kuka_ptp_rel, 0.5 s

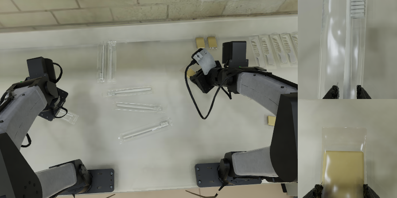R joints -2 87 40 -11 -25 -34, 337 -170 58, 48 39 -78, 63 -78 -1, 34. L joints 12 79 41 -36 -20 -50, 246 342 61, 18 39 -91, 90 -43 -1, 17. Camera -12 7 702, 39 0 -92, -5 -100 -2

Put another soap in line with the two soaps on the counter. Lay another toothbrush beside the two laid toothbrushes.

R: PTP_REL {A1 2.85, A2 5.17, A3 6.99, A4 1.69, A5 7.19, A6 10.60}
R: GRIP(0.0)
L: PTP_REL {A1 -4.95, A2 4.63, A3 7.39, A4 -0.11, A5 2.85, A6 9.22}
L: GRIP(0.0)
